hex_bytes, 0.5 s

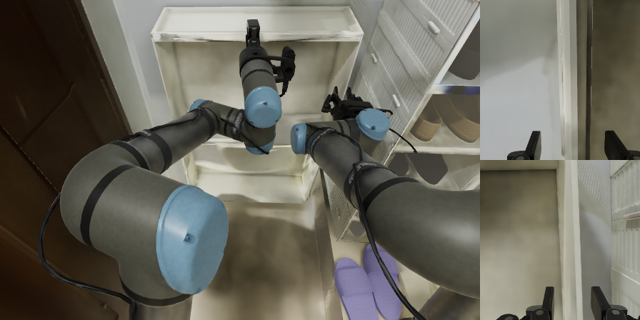R 331 547 768, 11 -12 99, 99 1 -10, 37. L 29 363 765, -5 -3 100, 0 100 3, 61. Camera 1140, 0 76 65, 100 0 0

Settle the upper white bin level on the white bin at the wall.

7E07F289F800800800FFD8128178A0805800801F68
